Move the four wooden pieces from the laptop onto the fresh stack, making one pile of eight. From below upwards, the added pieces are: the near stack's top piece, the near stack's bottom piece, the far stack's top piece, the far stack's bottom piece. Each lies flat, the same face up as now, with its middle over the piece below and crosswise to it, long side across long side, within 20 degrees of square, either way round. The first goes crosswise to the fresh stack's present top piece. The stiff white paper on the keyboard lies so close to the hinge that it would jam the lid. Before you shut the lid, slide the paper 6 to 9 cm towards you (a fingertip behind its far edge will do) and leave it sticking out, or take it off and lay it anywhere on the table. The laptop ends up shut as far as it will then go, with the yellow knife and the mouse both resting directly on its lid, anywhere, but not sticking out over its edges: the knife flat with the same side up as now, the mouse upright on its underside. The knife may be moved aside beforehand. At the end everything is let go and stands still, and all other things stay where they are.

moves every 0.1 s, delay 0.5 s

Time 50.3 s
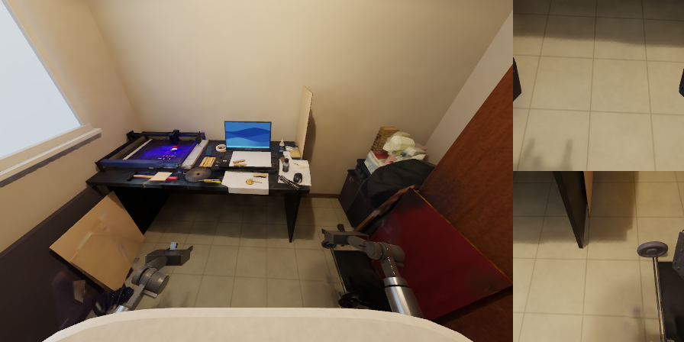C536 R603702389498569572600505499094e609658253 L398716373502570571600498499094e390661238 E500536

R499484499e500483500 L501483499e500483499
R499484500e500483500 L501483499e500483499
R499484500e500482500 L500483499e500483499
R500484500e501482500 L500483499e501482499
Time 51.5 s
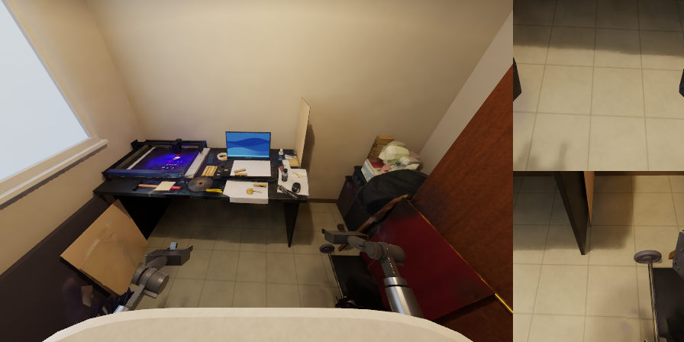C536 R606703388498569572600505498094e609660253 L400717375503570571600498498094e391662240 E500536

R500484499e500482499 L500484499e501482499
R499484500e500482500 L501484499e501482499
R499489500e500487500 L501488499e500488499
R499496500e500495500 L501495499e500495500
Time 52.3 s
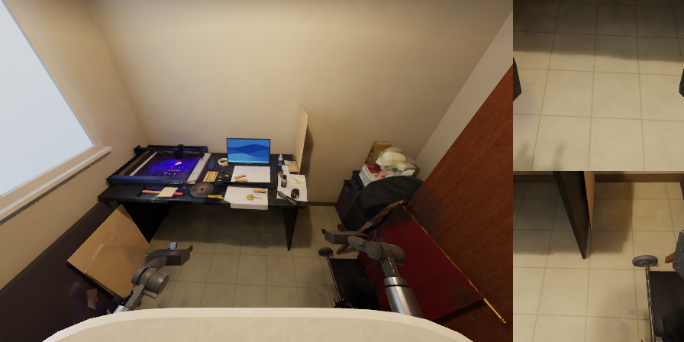C536 R601707390498569572600505499094e606664255 L396721375502570571600498499094e388666239 E500536

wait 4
R498493493499500500500 L496490497497500500500
R496486487497500500500 L493480493493500500500
R493476479493500499500 L489466489485500501500
R491470472491500499500 L486455486478500501500
R489464467488499499500 L484448485473501501500
R488461463484499498500 L483445484469501501500
R488460466485500498500 L485449487473500501500
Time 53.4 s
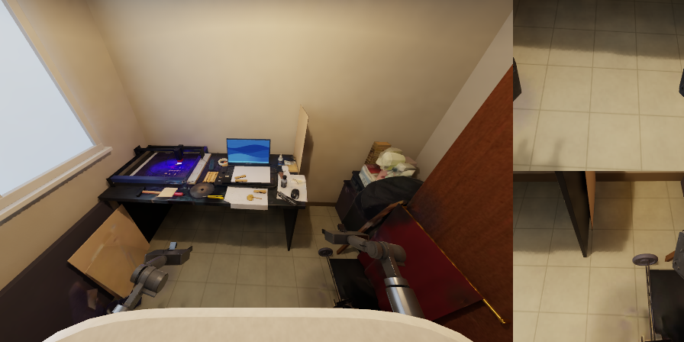C536 R605701391497570571600505499094e611660258 L400715374502573568600497500094e391661244 E500536

R488462468486500499500 L487454490478500501500
R490467472489499499500 L489463491483501500500
R491470476491499499500 L491468494488500500500
R493476480493500499500 L494478495493500500500
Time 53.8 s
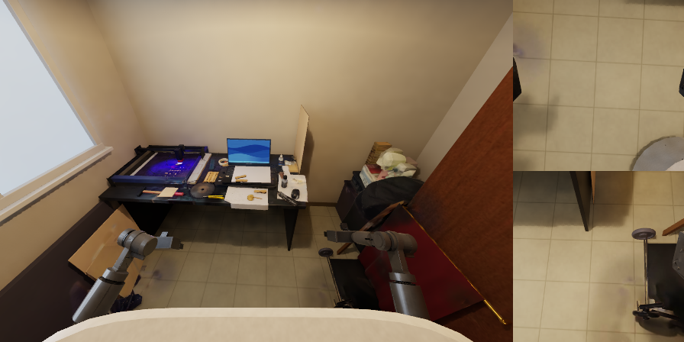C536 R601688377498582558600503499094e609659262 L394697367501593536600498500094e383656267 E500536

R494480484496500499500 L496484497496500500500
R496486488497500500500 L498492498
R497489492 L500497500
R498494496
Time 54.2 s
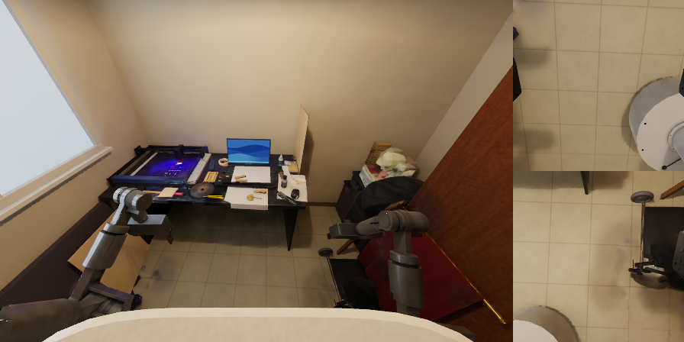C536 R596673363500591541600501499094e607654276 L389679362501600506600499500094e381643294 E500536

hold
hold
hold
B505499500
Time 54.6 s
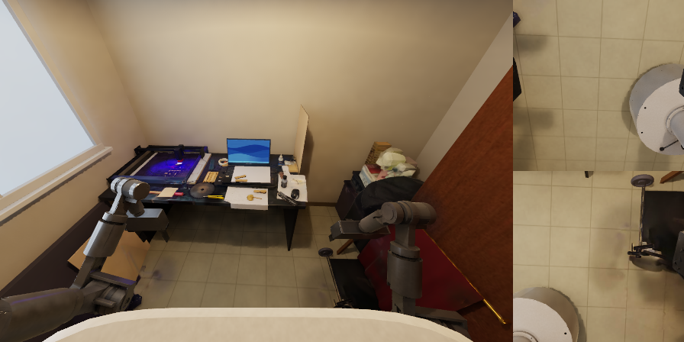C536 R594666357500594535600500499094e606651283 L388673361500600501600500500094e381639299 E500536

B510498501
B514497500
B518497500
B519497500
B519497500
B519496500
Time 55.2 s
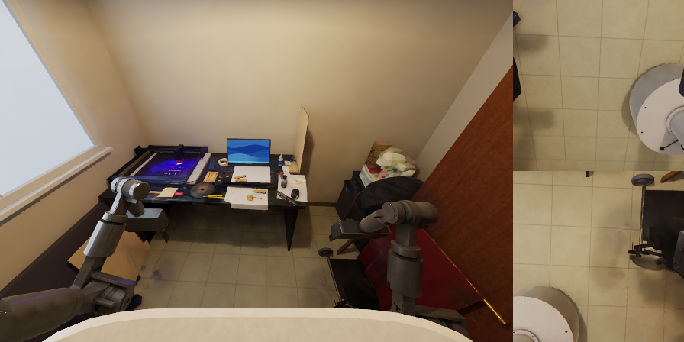C536 R594665357500594535600500499094e605651284 L388673361500600500600500500094e381639300 E500536

B519496500
B519496500
B519496500
B519497500
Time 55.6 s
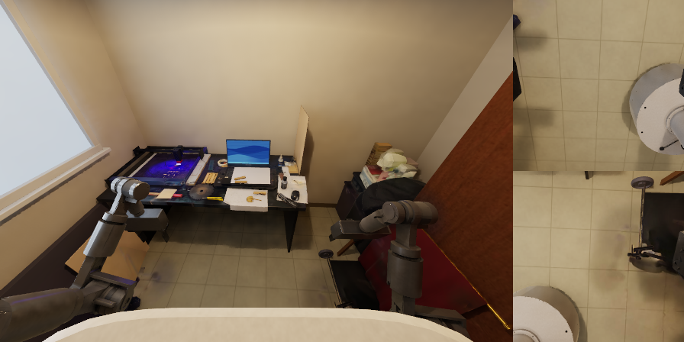C536 R592666354500594535600500499094e604653281 L386675358500600500600500499094e379641297 E500536

B518497500
B518497500
B518496500
B519496500
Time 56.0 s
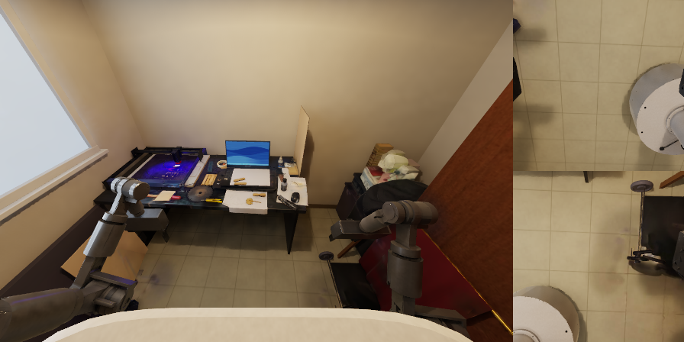C536 R591665351500594535600500499094e603652278 L385674356500600500600500499094e378640294 E500536

B519496500
B519497500
B519497500
B519497500
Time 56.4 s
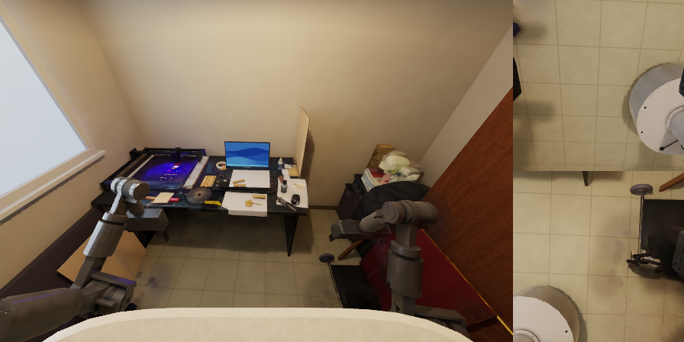C536 R591662354500594535600500500094e604649282 L385671356500600500600500501094e379637295 E500536

B519496500
B519496500
B519496500
B519496500
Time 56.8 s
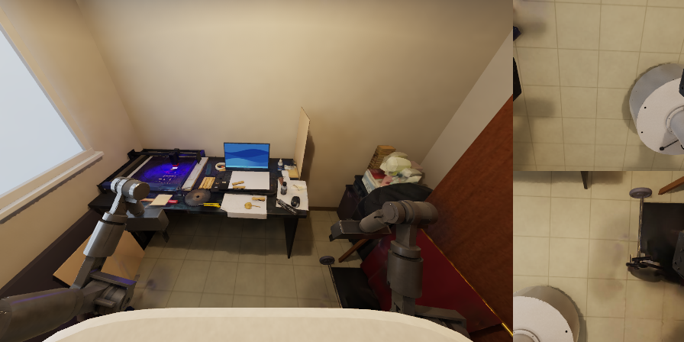C536 R592663354500594535600500499094e604649282 L386671359500600500600500500094e379637297 E500536

B519497500
B519497500
B518497500
B518496500
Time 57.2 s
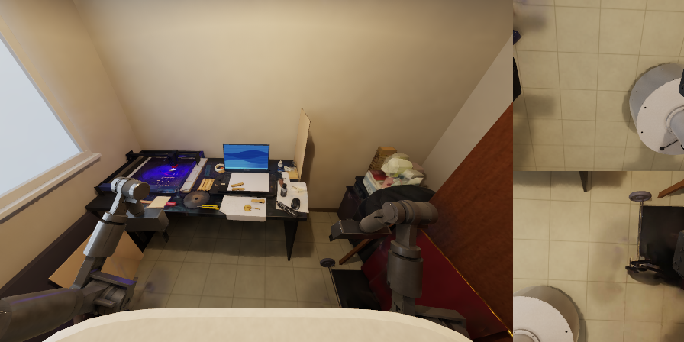C535 R590660356500594535600500499094e602646283 L384668360500600500600500500094e377634299 E500536

B518496500
B519496500
B519496500
B519497500
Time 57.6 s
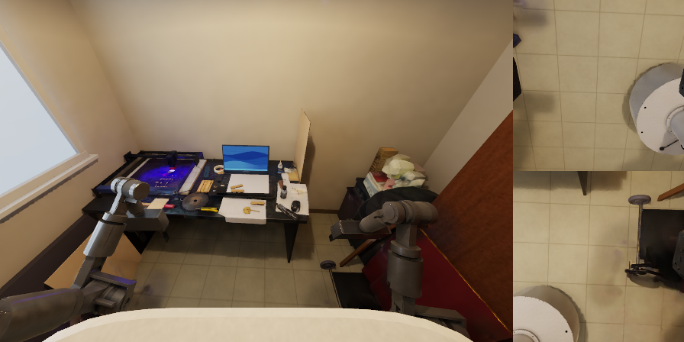C535 R593665354500594535600500499094e605652281 L387674359500600500600500499094e380640297 E500536

B519497500
B519497500
B519496500
B519496500
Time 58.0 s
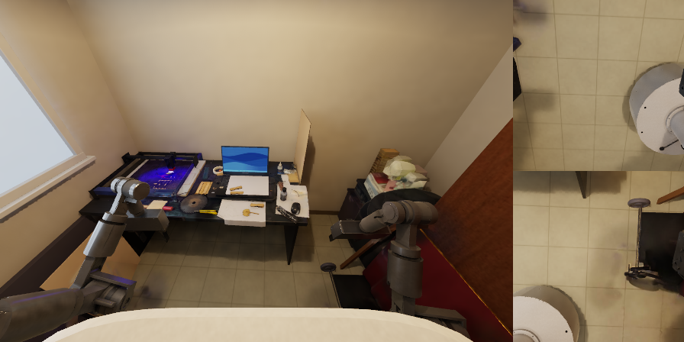C535 R589667354500594535600500498094e600654282 L383676360500600500600500499094e376642299 E500536

B519496500
B519496500
B519497500
B519497500
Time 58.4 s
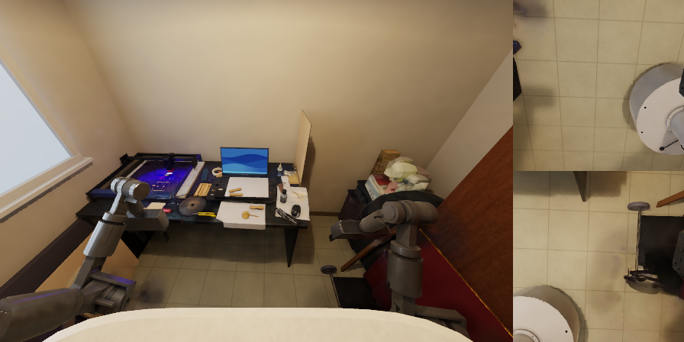C535 R589664354500594535600500499094e601650281 L383672359500600500600500499094e376639298 E500536

B519497500
B519496500
B518496500
B518496500
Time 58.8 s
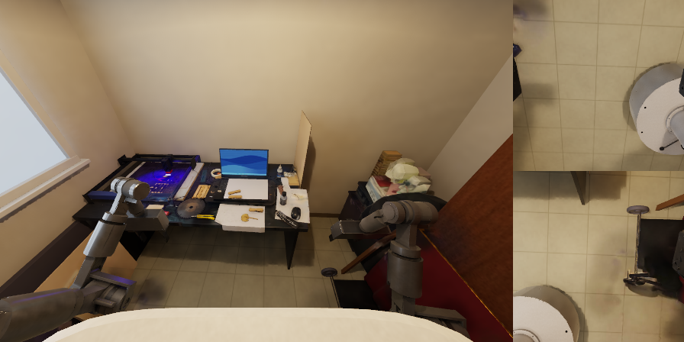C536 R590664354500594535600500499094e601650281 L384672359500600500600500499094e377638298 E500536

B518496500
B519497500
B519497500
B519497500
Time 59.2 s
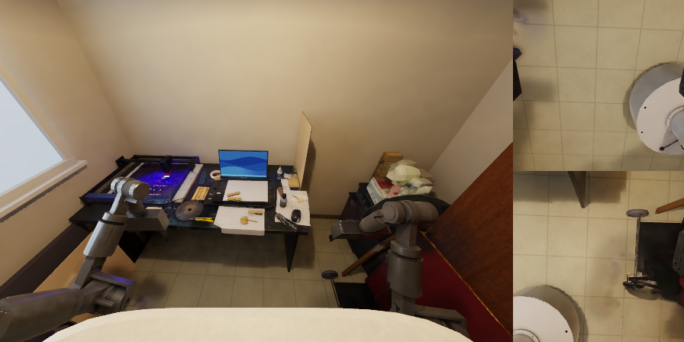C536 R593665353500594535600500500094e606651281 L387673356500600500600500500094e381639294 E500536

B519496500
B519496500
B519496500
B519496500
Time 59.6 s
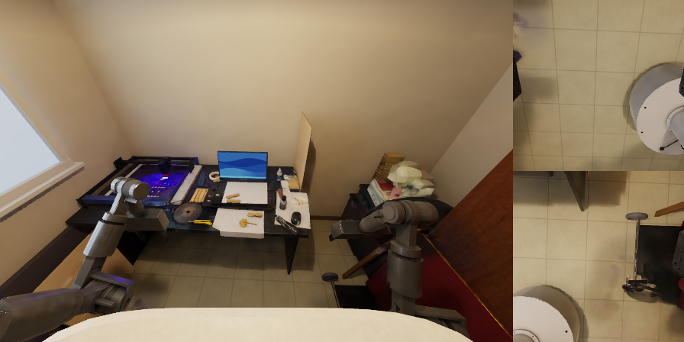C537 R590668355500594535600500498094e601655282 L384677361500600500600500499094e377643300 E500536

B519497500
B519497500
B519497500
B519496500
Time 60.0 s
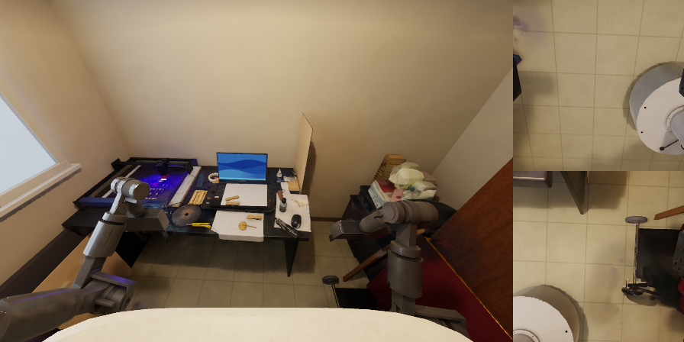C535 R595667358500594535600500500094e608654285 L389676359500600500600500501094e383642298 E500536

B519496500
B519496500
B518496500
B518497500
